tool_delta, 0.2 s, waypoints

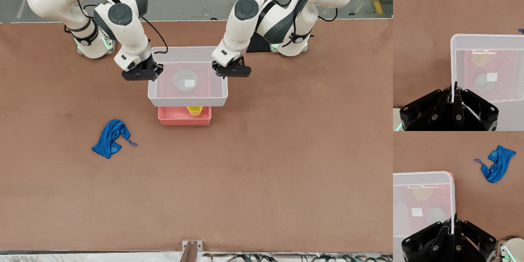R -206 875 530, 5 100 1, -100 5 1, 7. L 104 871 537, -8 100 0, -100 -8 1, 7. Camera 1081, -2 95 32, 100 2 0

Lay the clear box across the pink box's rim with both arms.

R494520496503500498493 L500524499500500499493
